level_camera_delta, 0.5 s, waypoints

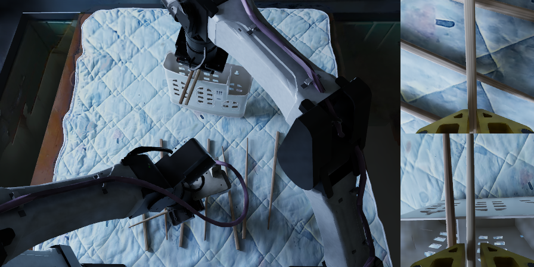R -5 537 432, -1 94 35, 95 12 -29, 11. L -28 674 167, 28 95 12, 38 0 -92, 5. Camera 698, -2 90 44, 100 2 0

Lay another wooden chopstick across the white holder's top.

R525461470500500501508 L450381505505480494495
